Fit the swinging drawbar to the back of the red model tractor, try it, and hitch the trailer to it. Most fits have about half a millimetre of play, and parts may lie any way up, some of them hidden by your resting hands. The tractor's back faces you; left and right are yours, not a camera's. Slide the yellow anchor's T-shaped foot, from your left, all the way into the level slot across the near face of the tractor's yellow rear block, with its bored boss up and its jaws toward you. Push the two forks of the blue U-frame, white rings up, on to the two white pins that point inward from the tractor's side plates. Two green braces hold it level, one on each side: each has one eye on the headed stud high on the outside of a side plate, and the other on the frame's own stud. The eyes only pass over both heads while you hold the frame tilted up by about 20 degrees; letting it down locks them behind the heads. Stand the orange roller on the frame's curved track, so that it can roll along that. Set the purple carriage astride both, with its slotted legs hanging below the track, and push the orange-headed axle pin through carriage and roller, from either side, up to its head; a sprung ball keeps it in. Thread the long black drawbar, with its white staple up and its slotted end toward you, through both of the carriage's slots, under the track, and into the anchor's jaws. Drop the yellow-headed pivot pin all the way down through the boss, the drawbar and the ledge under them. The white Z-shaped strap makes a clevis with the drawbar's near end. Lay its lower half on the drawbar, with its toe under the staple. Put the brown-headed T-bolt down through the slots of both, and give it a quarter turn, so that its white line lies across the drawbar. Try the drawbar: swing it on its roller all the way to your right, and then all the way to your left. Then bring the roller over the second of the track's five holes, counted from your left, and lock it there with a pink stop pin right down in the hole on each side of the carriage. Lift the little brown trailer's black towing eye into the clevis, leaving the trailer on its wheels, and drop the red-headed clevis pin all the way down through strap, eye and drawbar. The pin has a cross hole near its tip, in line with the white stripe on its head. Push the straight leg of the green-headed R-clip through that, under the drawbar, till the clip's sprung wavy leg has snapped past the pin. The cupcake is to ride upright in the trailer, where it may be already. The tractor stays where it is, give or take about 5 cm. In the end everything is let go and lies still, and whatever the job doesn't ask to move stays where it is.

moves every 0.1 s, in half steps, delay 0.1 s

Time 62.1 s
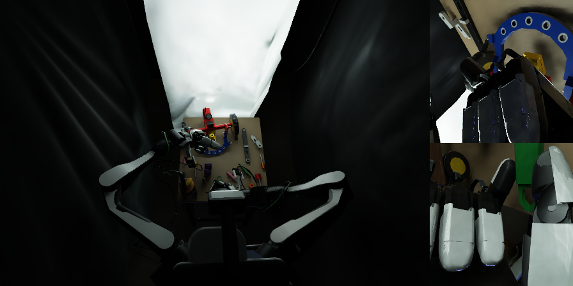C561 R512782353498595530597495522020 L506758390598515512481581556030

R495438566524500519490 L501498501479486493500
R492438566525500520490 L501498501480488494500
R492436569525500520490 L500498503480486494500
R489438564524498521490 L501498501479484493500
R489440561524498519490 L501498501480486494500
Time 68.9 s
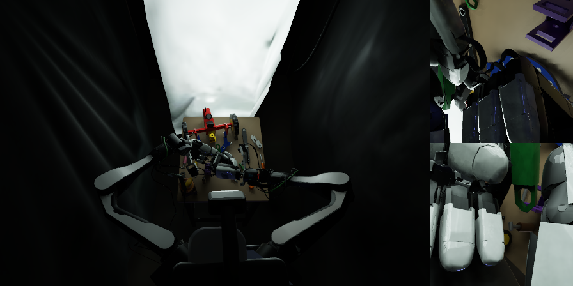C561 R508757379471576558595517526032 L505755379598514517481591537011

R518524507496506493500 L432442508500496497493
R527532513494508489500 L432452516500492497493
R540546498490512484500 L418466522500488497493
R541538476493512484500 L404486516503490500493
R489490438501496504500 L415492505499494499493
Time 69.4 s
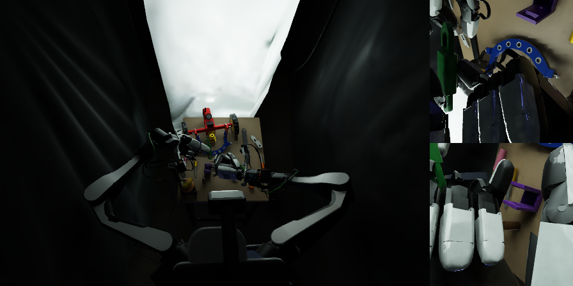C561 R517765380485580557598507516033 L491748379598513517481591537011

R465478442496488507500 L421498505500494497493
R471484464491490503500 L419506506500494497493
R476478484497492500500 L426510505501492499493
R477480503493498499500 L431526506503492500493
R476486515490502496500 L436540504504494499493
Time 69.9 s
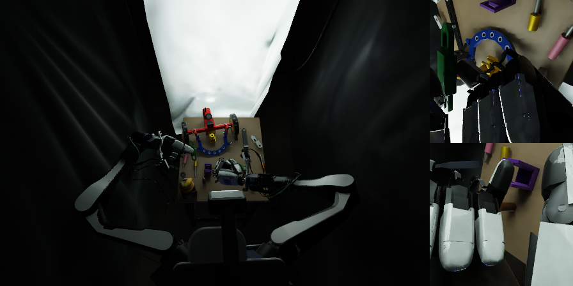C561 R516767374488587549599504516033 L475750378598512518482591537011

R474484520493500496500 L439546504503494500493
R474488525490506496500 L460528505501494501493
R471492528489512497500 L482508507
R467494532490516498500 L499496507
R466496531492518500500 L501496504
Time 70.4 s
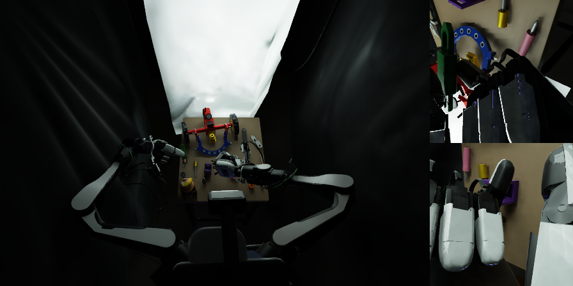C561 R519770383504593536600496498033 L467756378597513520480591537011

R464500529491520506500 L501496504
R463502528491520508500 L501496504
R463506525494520514500 L503498503
R464510527497520517500
R464510529503516520500
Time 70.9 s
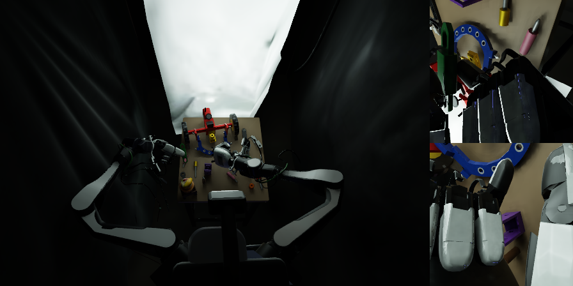C561 R521773393508596525595500469033 L467756379597513520480591538011

R469516531501518521500
R469508514501504510500
R469510508498500510500
R470510507498502516500
R472512508500502514500
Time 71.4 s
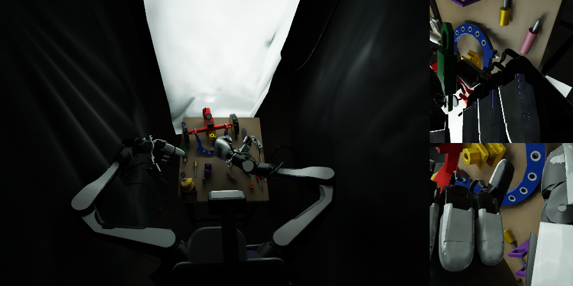C561 R521776401497597524587514452033 L467756379597513521480591538011

R473508501500498506500
R472506497499494504500
R469506494497494508500
R473508498500496508500
R475508500500496508500
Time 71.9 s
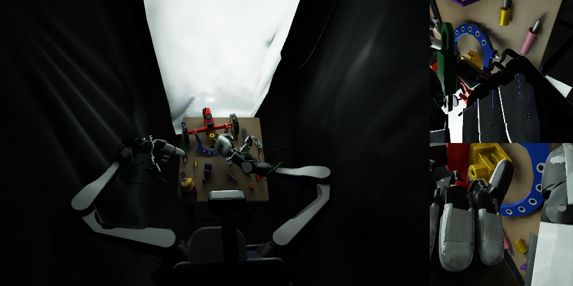C561 R521777405491596525582522447033 L467756379597513521480591538011

R473508498499496507500
R473508498499494507500
R473506493497492503500
R475504488499492499500
R470502484497490497500
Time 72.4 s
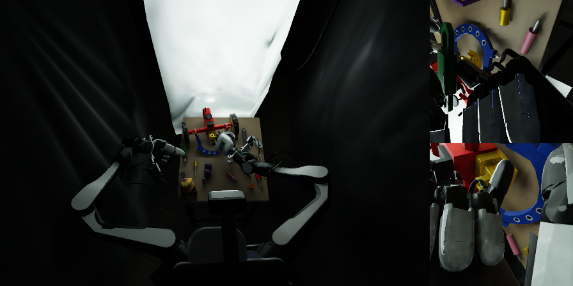C561 R522778407486595526578527444033 L467756379597513521480591538011

R469502483497490497500
R469502483497490497500
R469502483499488499500
R476500487499492499500
R486500491
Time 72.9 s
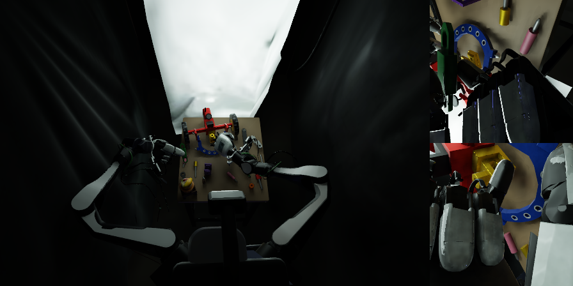C561 R520779406487596525580525446033 L467756379597513521480591538011

R493500496
hold
hold
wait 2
R497516503
R494528503501500501500
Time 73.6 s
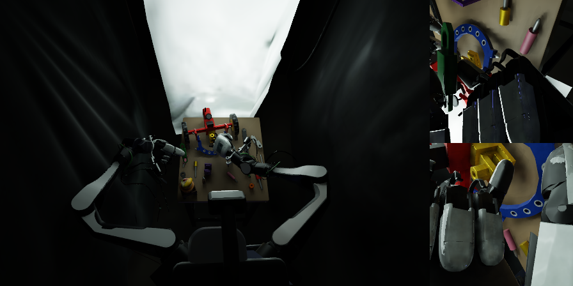C561 R518780405486596525581526447033 L467756379597513521480591538011

R493536504
R497534503
R497524503
R499518504
R500518503501500501500
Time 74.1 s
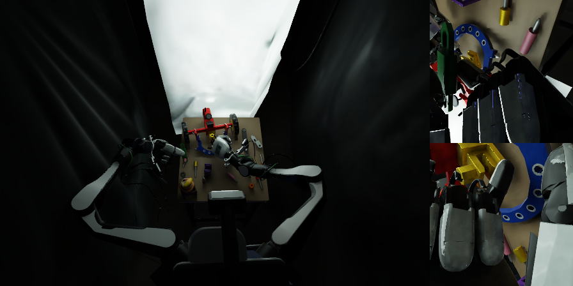C561 R517785406485596525581526448033 L467756379597513521480591538011

R501518504
R501520504
R501518504
R500512503
R501508501
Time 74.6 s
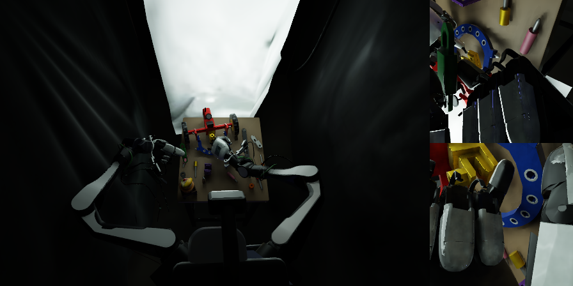C561 R516788406485595526581527448033 L467756379597513521480591538011

R503504500500500500466
R503502500500500500466
R504502501499500499477
R503502500500500500483
R503502500500500500483
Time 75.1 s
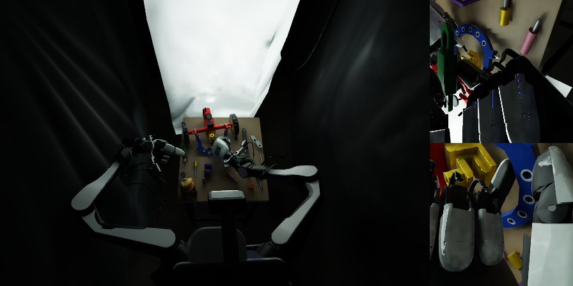C561 R516789406484595525581527448020 L467756379597513521480591538011

R501500501500500500483
hold
hold
hold
hold
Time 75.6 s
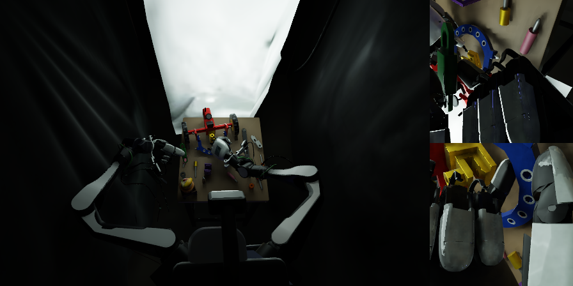C561 R516789406485596524581526448020 L467756379597513521480591538011

R504490504487498496490
R507480507475496491490
R506478503468496490490
R506478500466498491490
R504480501467496498490
R500486503482496501490
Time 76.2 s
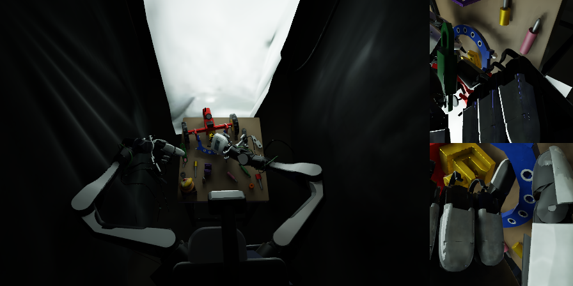C561 R517785406490599500584509446020 L467756379597513521480591538011

R503492506
R501496504
R500494506
R499496504
R499496504
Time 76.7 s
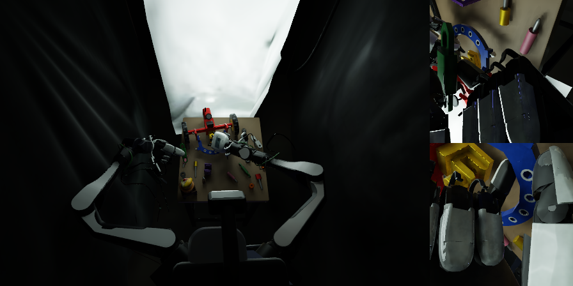C561 R517785406490599496584507447020 L467756379597513521480591538011

R500494506
R501496504
R501496504
R500496503
R500496503
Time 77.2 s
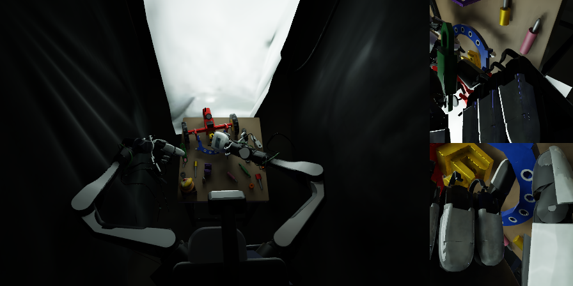C561 R517785406490599496584507447020 L467756379597513521480591538011

R500496503
R500496503
R499498501
hold
hold
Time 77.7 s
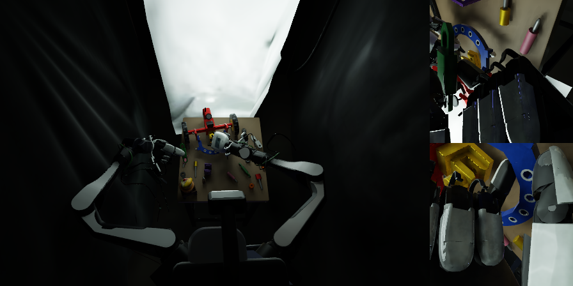C561 R517785406490599496584507447020 L467756379597513521480591538011

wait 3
L506500503511510506493
L513502504524520513493
L514500509530520516493
L513498507530520516493
L513498507528522517493
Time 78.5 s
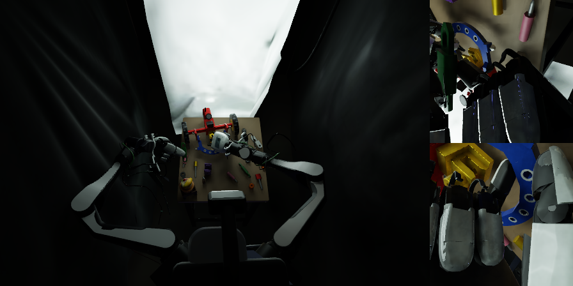C561 R517785406490599496584507447020 L468757380597521512476580555011

L514500509528522517493
L514500509528520517493
L514500506528522517493
L513500507527522519493
L511500509527522519493
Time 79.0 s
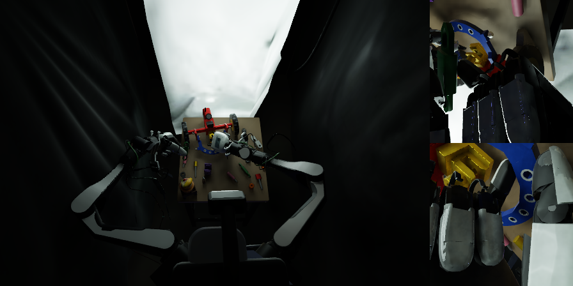C561 R517785406490599496584507447020 L468758383593536502476561576011

L513500507525522517493
L513500507525522517493
L513502507527524519493
L513502507525524520493
L511504506524524519493
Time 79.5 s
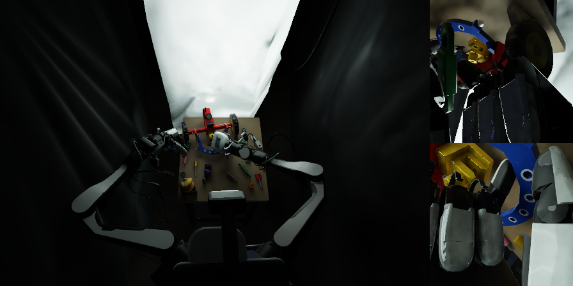C561 R517785406490599497584507447020 L469759385585552495482538591011

L510506504522524520493
L511506506524524521493
L511506506524524521493
L513504504522526520493
L513504504522526520493
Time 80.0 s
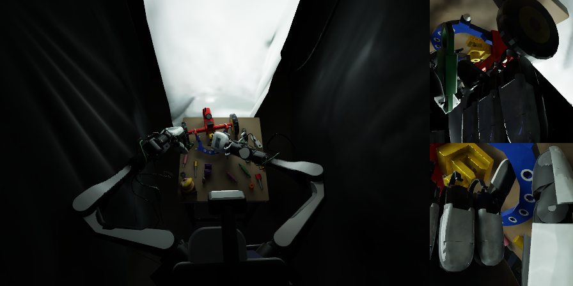C561 R517785406490599497584507447020 L470759388573568491496516599011

L511504506521524521493
L511506506521524521493
L513506504521526521493
L513506504521526521493
L513506504520526520493
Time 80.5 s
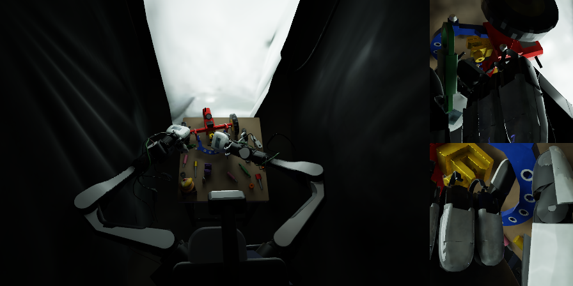C561 R517785406490599497584507447020 L471760390555583493517497599011

L510506504520526520493
L510506504520526523493
L508506506520526523493
L513506504518526521493
L511506506518526521493
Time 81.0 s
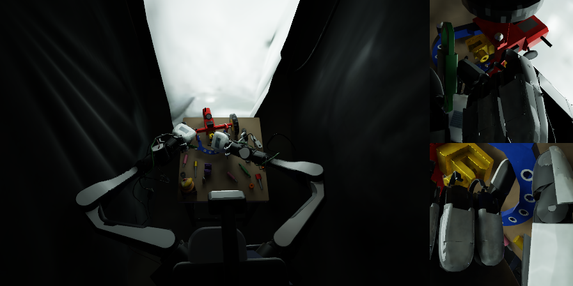C561 R517785406490599497584507447020 L472761393537593499538486591011

L511506506518526521493
L510508504518528521493
L508508506518528524493
L506508509518526524493
L507506507517524523493
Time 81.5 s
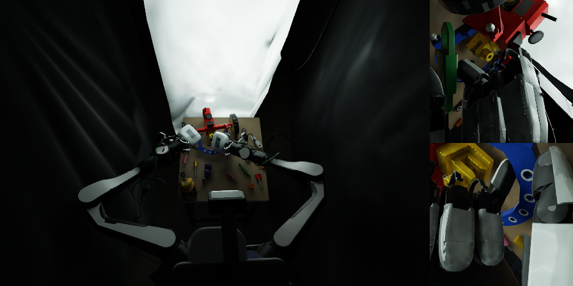C561 R517785406490599497584507447020 L473762395520598508558482579011

L507506507517526523493
L507506507517526523493
L507508507517526523493
L507508507517526523493
L506508509517526523493
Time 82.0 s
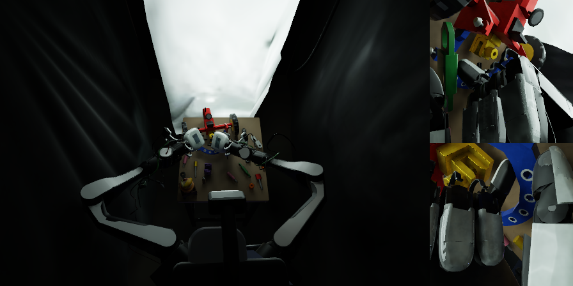C561 R517785406490599497584507447020 L474763397503598520577485562011

L507508507514526523493
L507510507514526523493
L507508507515526524493
L506506509517526526493
L506506509515526527493
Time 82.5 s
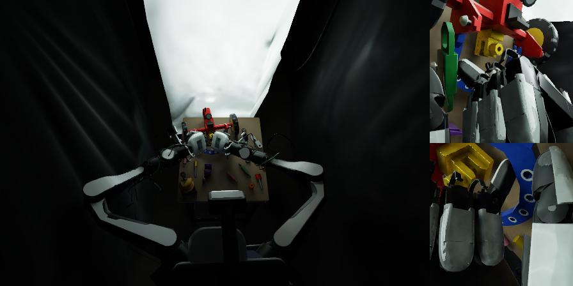C561 R517785406490599497584507447020 L475764400489593535591495542011

L506508509514526526493
L506512514513522521493
L503518517510516516493
L500522517503508509493
L500522514
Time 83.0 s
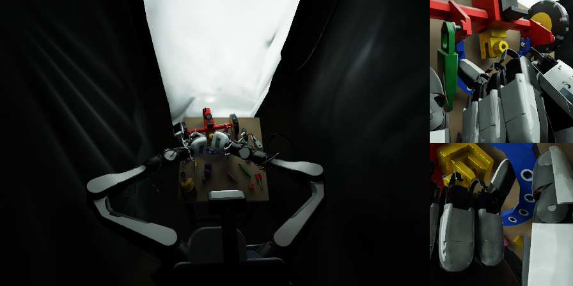C561 R517785406490599497584507447020 L475767403481586546596507527011

L500518514
L500514511
L498514510
L500514511
L498514510
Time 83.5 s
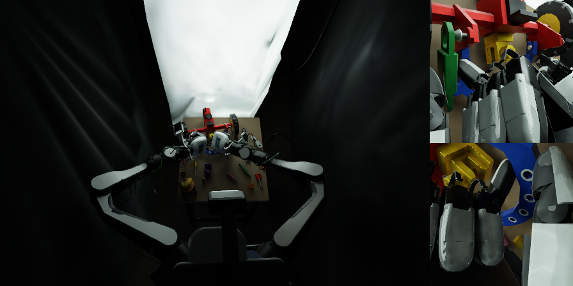C561 R517785406490599497584507447020 L475770406481587546596507527011

L501508504
L503506500
hold
hold
hold
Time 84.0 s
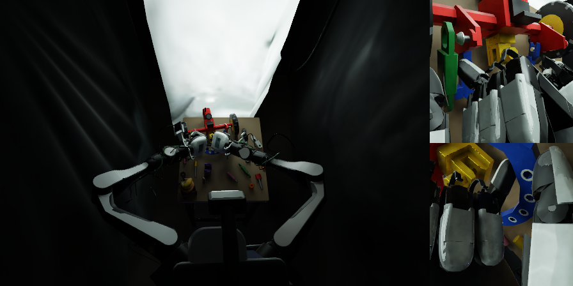C561 R517785406490599497584507447020 L475771407481587546596507527011

hold
L500500500508500503493
L501500499514502506493
L503510492508498506493
L504510490508498506493
L507508493511500503493
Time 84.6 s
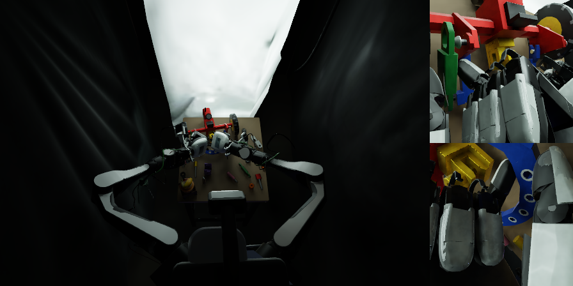C561 R517785406490599497584507447020 L475770408477580556596510526011

L509508492511500500493
L506506492
L506502492500496497493
L504504496
L504506499
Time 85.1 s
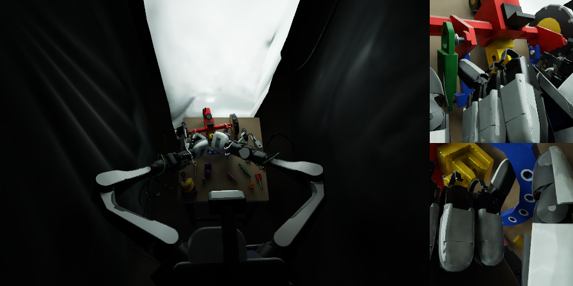C561 R517785406490599497584507447020 L476770407476577559596509527011

L506506503
L506504506
L506500506
L504498504
L506496500
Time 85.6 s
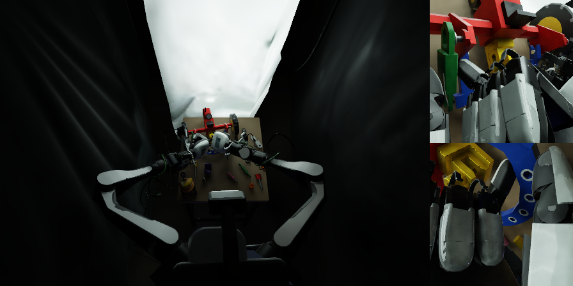C561 R517785406490599497584507447020 L476771407476577559596510527011

L506492497
L513494496
L514498494
L510502499
L507504501
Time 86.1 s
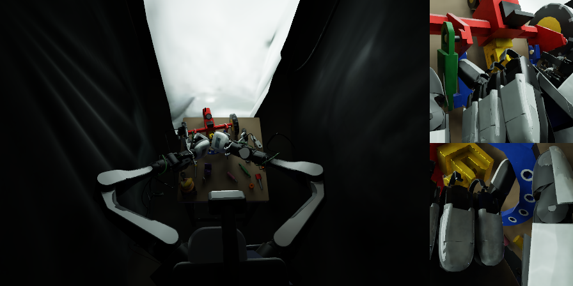C561 R517785406490599497584507447020 L477771407475577559596510527011

L507502504
L506502506
L507500501
L509498497
L507496496
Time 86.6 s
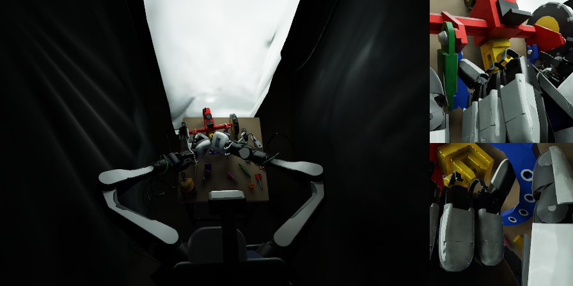C561 R517785406490599497584507447020 L478771408475577559596510527011

L506498497
L504498499
L504498499
L504498499
L504498499
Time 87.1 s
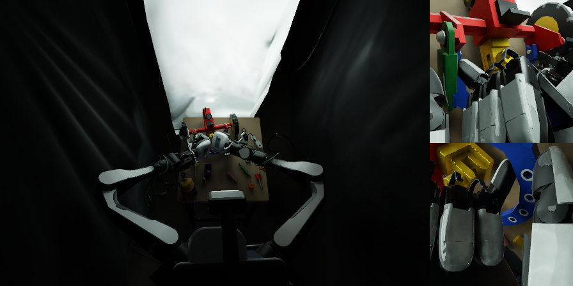C561 R517785406490599497584507447020 L479771407476577559596509527011

hold
hold
L501498499500502500520
L501500499500502500520
L501498501501500501516
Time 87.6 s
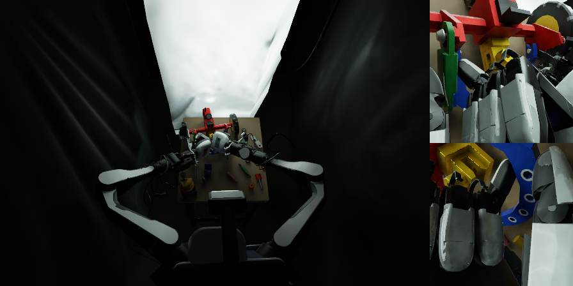C561 R517785406490599497584507447020 L479771407476577560596510526017

L499500501500500500509
L497502500499498499507
L499500501501500501505
L497502500499500501505
hold
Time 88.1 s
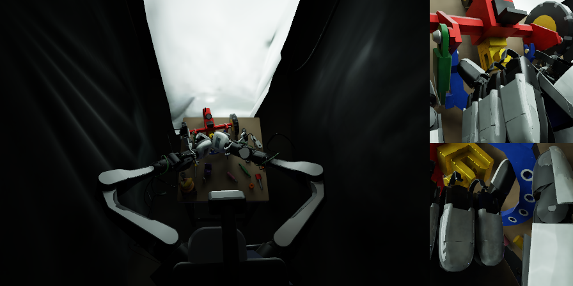C561 R517785406490599497584507447020 L479771407476577559596509527021

hold
hold
hold
hold
L496492504501502499500
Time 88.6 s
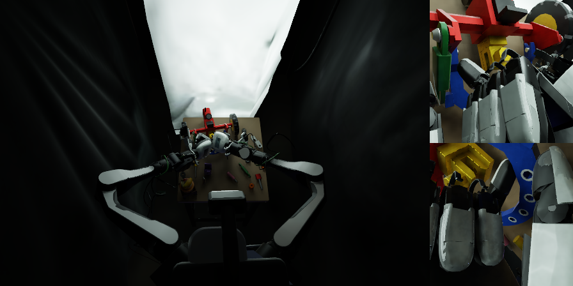C561 R517785406490599497584507447020 L480771407476577559596510526021

L491482508503506500500
L493478507504512501500
L493476507506514503500
L493478507503514503500
L494476506503514503500
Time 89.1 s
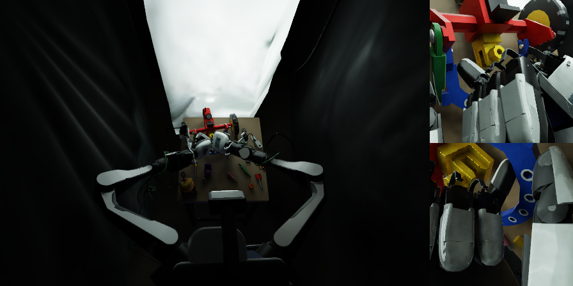C561 R517785406490599497584507447020 L480769407481578559598509520021

L494474506506514503500
L493478504504512501500
L494482503501510501500
L494482503501512501500
L497482503501512501500
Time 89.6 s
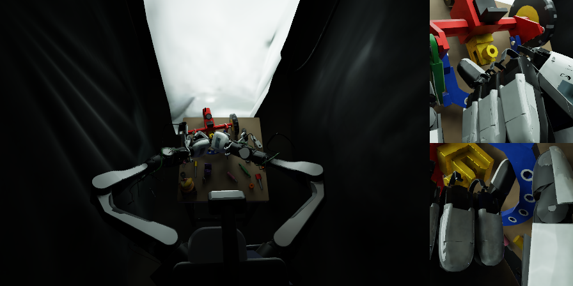C561 R517785406490599497584507447020 L480764407487577563599510509021

L496482501500510500500
L496482501500510500500
L496482501500512500500
L496490501500506500500
L494496503
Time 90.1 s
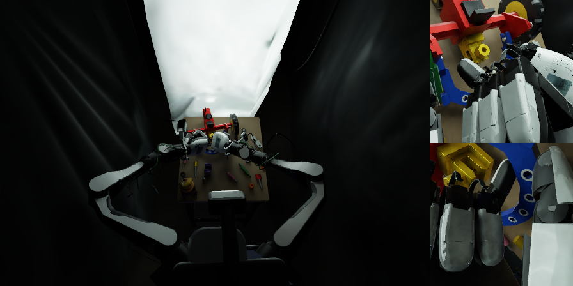C561 R517785406490599497584507447020 L480761408492577564600510501021

hold
hold
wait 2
R503504497507502501490
R506508494516504504490
R501512493520502506490
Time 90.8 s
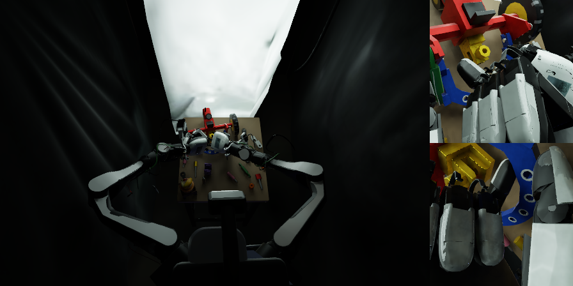C561 R517785406488599502583511446020 L479761408492577563600509501021

R500514492520498503490
R499514490510500502490
R501516493508500503490
R503518497513500504490
R504522499517500503490
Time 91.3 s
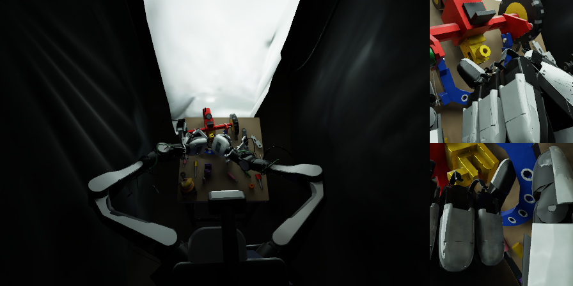C561 R517787406485598516583521449020 L479761408492577563600509501021

R503522497517502503490
R504518496508502503490
R503514494
R504512493
R504512493
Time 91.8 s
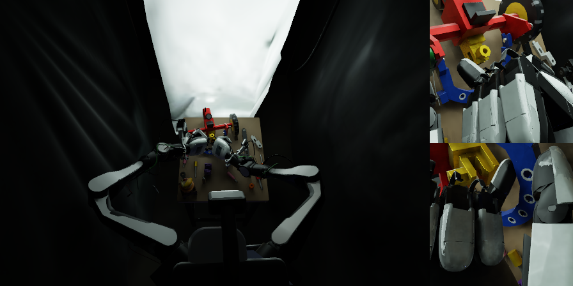C561 R516788407483595525583528451020 L479761408492577563600510501021

R504512493
R504512493
R504510493
R504510493
R503510494
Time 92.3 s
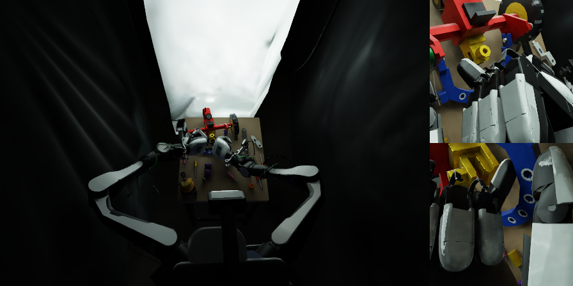C561 R517788407483595526582528451020 L479761408492577563600509501021

R503508494
R501506496
R503504497
R501504499
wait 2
R499498501
R497494503
R497496503501500501520
R499498501501500501520
R500498503500500500517
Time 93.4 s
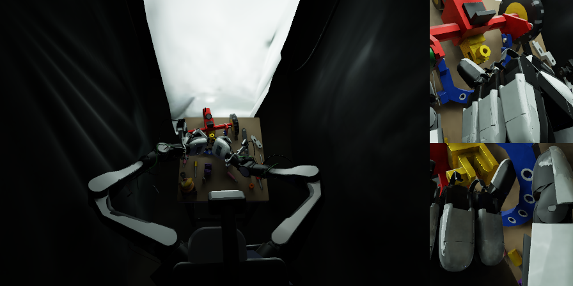C561 R517788407483595525582528450027 L479761408492577563600509501022

R499498501500498500510
R497500500500498500507
R497500500501500499505
R497500500500500500505
R496500499
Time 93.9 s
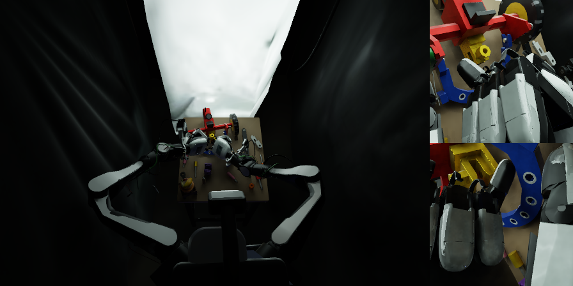C561 R517788407483595525582528450031 L479761408492577563600509501022

hold
hold
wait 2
R504472496 L504500499493490493500
R509444489 L507500499485478484500
R504434482501494493500 L507496501483474480500
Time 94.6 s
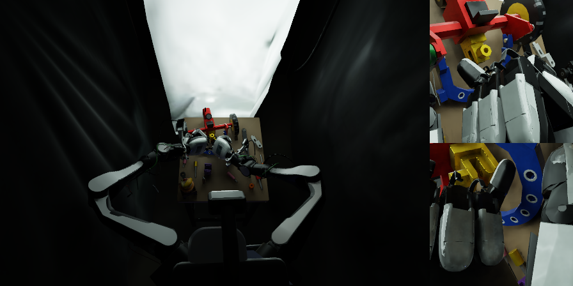C561 R517784406484596525582527450031 L479761407491581558600505508022

R503442480504488487500 L506496503485474481500
R496460470504482482500 L503496503483472483500
R492470466506478475500 L504496504485472481500
R489474463506474475500 L506494506487474481500
R488476462506472477500 L504496504485474481500
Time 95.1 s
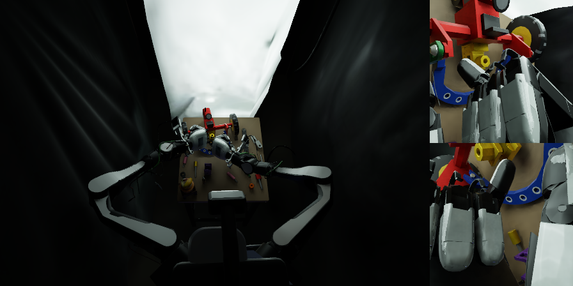C561 R516774401497596529593514465031 L478761408493590543594492533022

R490476465509472477500 L503496503485474481500
R493476465510472479500 L503494506486474480500
R493474465510472479500 L501496507487472479500
R492474466512472480500 L497496508487472479500
R492474466511472483500 L497496508487472479500
